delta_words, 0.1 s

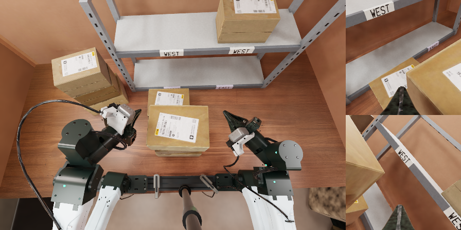R 153 493 174, -66 -5 75, 55 -71 43, 0. L -126 468 172, 55 35 76, 78 8 -61, 0. Camera 786, -4 94 33, 100 4 0

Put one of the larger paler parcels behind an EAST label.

R right 9 down 11 away 7 tipnear 1 cw 4 L left 11 down 13 away 4 tipnear 1 ccw 3 tipleft 2
